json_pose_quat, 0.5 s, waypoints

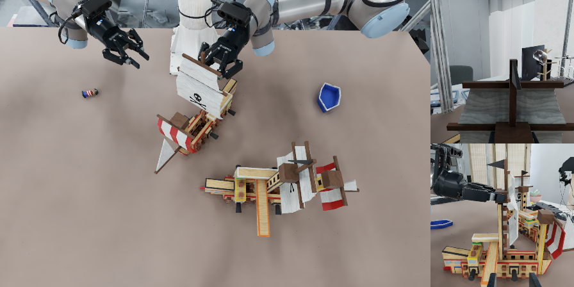R 277 -183 225, 55 76 -34, 81 -58 0, 43. L 403 24 277, 78 -58 -23, -60 -80 0, 41. Camera 803 7 704, -42 7 -91, 6 100 5
{"right": {"position": [0.277, -0.183, 0.225], "rotation": [0.262, -0.728, -0.375, -0.510], "gripper": 0.043}, "left": {"position": [0.403, 0.024, 0.277], "rotation": [0.196, 0.746, -0.247, 0.587], "gripper": 0.041}}

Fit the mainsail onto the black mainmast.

{"left": {"position": [0.403, 0.024, 0.272], "rotation": [0.195, 0.745, -0.247, 0.588], "gripper": 0.001}}
